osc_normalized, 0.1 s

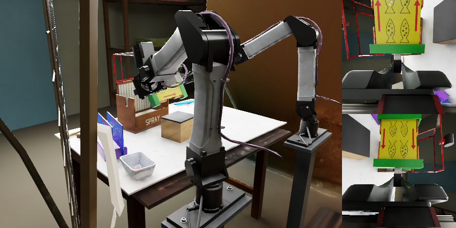R 447 -101 199, 46 83 -31, 50 5 86, 22. L 439 149 196, 68 -64 -37, -49 -2 -87, 22. Camera -345 777 427, 68 -67 -31, -71 -71 -1

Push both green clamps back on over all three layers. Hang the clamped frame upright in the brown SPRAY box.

[0.039, -0.013, 0.005, 0.013, -0.112, -0.010, 0.83, 0.038, 0.015, 0.009, 0.005, -0.115, 0.010, 0.84]
